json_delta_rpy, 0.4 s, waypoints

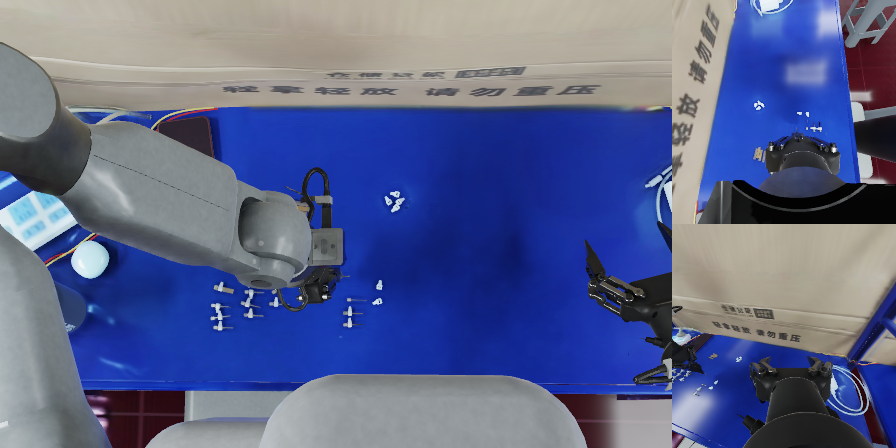R 299 -335 198, 79 20 -57, 26 -97 2, 89. L 268 0 33, 1 -31 -95, -100 -3 0, 0. Camera 109 2 1301, 18 0 -98, 1 -100 0

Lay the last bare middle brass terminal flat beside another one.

{"left": {"position": {"x": -9.0, "y": -21.8, "z": -18.3}, "rotation": {"roll": -0.2, "pitch": 0.1, "yaw": -1.2}}}
